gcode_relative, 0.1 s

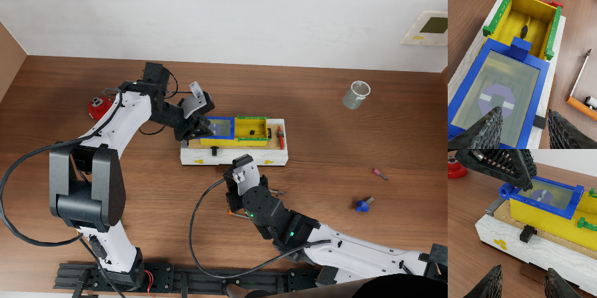R 243 6 165, 81 46 -37, 49 -87 0, 29. L 371 76 163, 8 -77 -63, -94 -28 22, 32. Camera -32 33 836, 45 0 -89, 3 -100 2

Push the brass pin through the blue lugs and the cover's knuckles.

T1 G91 G1 X0.0 Y0.0 Z0.0 A0.0 B0.0 C0.0 S30.0
T2 G91 G1 X-6.1 Y12.4 Z-1.9 A1.4 B2.0 C2.4 S32.3
